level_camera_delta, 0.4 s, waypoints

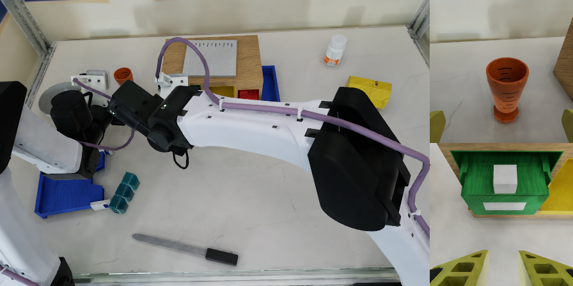R -101 526 402, -1 71 70, 100 0 2, 21. L -273 539 505, 11 24 96, 99 -1 -11, 92. Camera 619, -4 84 54, 100 5 0

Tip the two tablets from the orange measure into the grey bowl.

R500500500500500500499 L503492503505502501501
